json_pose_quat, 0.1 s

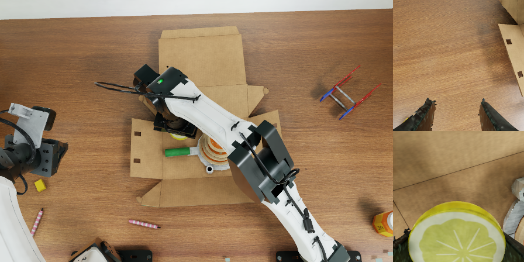R 342 84 46, 3 -4 -100, -25 -97 3, 63. L 246 343 206, 54 -15 -83, -24 -97 2, 40. Camera 17 12 867, 36 3 -93, 0 -100 -3
{"right": {"position": [0.342, 0.084, 0.046], "rotation": [0.016, 0.992, -0.125, 0.015], "gripper": 0.063}, "left": {"position": [0.246, 0.343, 0.206], "rotation": [0.045, 0.949, -0.114, 0.290], "gripper": 0.040}}

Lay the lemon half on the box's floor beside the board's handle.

{"right": {"position": [0.343, 0.090, 0.047], "rotation": [0.000, 0.991, -0.126, 0.037], "gripper": 0.058}, "left": {"position": [0.246, 0.342, 0.206], "rotation": [0.046, 0.949, -0.114, 0.290]}}
